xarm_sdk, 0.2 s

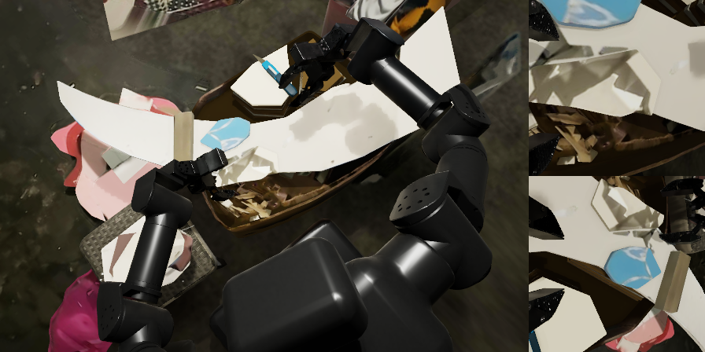R 457 -357 124, 15 59 -80, 97 -25 -1, 29. L 407 -82 33, -18 -50 -85, -95 32 1, 68. Camera 151 -6 1142, 16 -14 -98, -65 -76 0
right.set_servo_cartesian([457.4, -356.9, 124.3, -179.6, -37.3, 75.2])
right.set_gripper_position(300)
left.set_servo_cartesian([407.5, -82.1, 33.5, 179.6, -32.2, -108.5])
left.set_gripper_position(702)

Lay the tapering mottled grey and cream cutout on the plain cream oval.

right.set_servo_cartesian([457.4, -356.9, 124.4, -179.5, -37.3, 75.3])
right.set_gripper_position(307)
left.set_servo_cartesian([409.1, -83.4, 28.8, 179.5, -31.9, -108.9])
left.set_gripper_position(706)
